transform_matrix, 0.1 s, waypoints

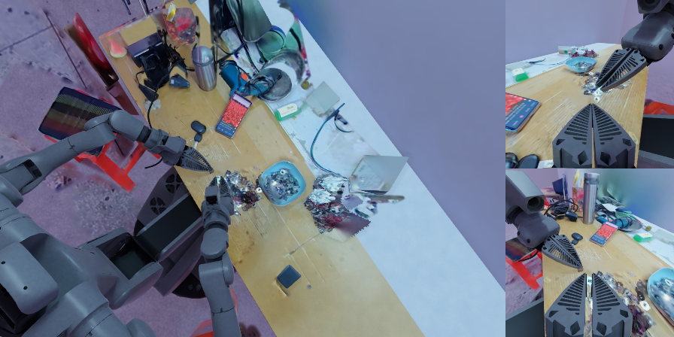R 423 -25 44, 52 54 -66, 76 -64 7, 12. L 432 39 17, 30 -80 -53, -94 -34 -1, 0. Camera 309 -287 1294, 18 16 -97, 68 -73 0
right matrix: 0.388 0.762 0.518 0.423 0.541 -0.644 0.541 -0.025 0.746 0.071 -0.662 0.044; gripper: 0.012
left matrix: 0.175 -0.939 0.297 0.432 -0.498 -0.345 -0.796 0.039 0.849 -0.008 -0.528 0.017; gripper: 0.000

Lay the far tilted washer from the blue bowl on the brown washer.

right matrix: 0.385 0.760 0.523 0.410 0.531 -0.646 0.549 -0.001 0.755 0.066 -0.652 0.029; gripper: 0.009
left matrix: 0.179 -0.940 0.291 0.432 -0.502 -0.341 -0.795 0.040 0.846 -0.004 -0.532 0.018
